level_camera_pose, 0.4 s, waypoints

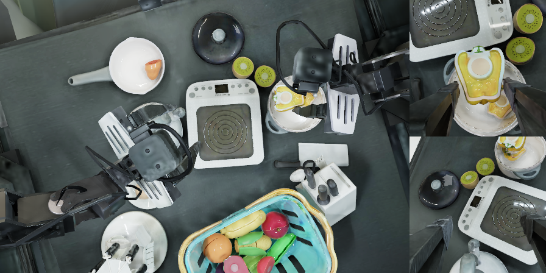R -35 566 29, 64 57 51, 53 14 -83, 60. L 167 648 87, -50 87 -4, 9 9 99, 40. Camera 788, 0 100 3, 100 0 0
R491642257564557551553514417060 L542662272450587496509509599040

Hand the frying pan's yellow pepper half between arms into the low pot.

R489639257567555550557506418060 L547664271454589499518510598024
